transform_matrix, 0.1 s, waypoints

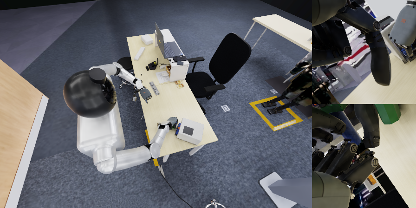R 474 -91 17, 34 -47 -82, 60 77 -20, 12, tips 22 91 50, 6 134 127, -22 87 78, -43 102 82, -63 120 75. L 327 215 106, 36 -22 -91, -3 97 -25, 39, tips 20 -58 60, 15 -142 139, -18 -101 59, -38 -117 63, -56 -130 67. Camera 177 -462 1081, 19 52 -83, 94 -34 0
right matrix: -0.725 0.600 0.338 0.474 0.423 0.775 -0.470 -0.091 -0.544 -0.198 -0.816 0.017; gripper: 0.012; thumb: 0.022 0.091 0.050; index: 0.006 0.134 0.127; middle: -0.022 0.087 0.078; ring: -0.043 0.102 0.082; little: -0.063 0.120 0.075
left matrix: -0.932 -0.026 0.363 0.327 -0.114 0.968 -0.222 0.215 -0.345 -0.249 -0.905 0.106; gripper: 0.039; thumb: 0.020 -0.058 0.060; index: 0.015 -0.142 0.139; middle: -0.018 -0.101 0.059; ring: -0.038 -0.117 0.063; little: -0.056 -0.130 0.067

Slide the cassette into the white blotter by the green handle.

right matrix: -0.717 0.608 0.340 0.481 0.420 0.767 -0.485 -0.097 -0.556 -0.205 -0.806 0.018; gripper: 0.000
left matrix: -0.932 -0.026 0.362 0.328 -0.113 0.968 -0.222 0.214 -0.345 -0.248 -0.905 0.106; gripper: 0.044; thumb: 0.020 -0.059 0.061; index: 0.015 -0.141 0.138
